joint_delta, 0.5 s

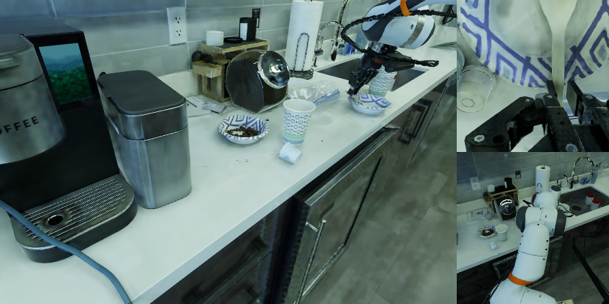R joints -28 43 4 -81 11 140 -37, 729 -312 55, 30 4 -95, -7 100 2, 20. Camera 91 566 404, 74 -40 -55, -46 -89 2

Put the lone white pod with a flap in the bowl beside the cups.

R493426498475498462501505
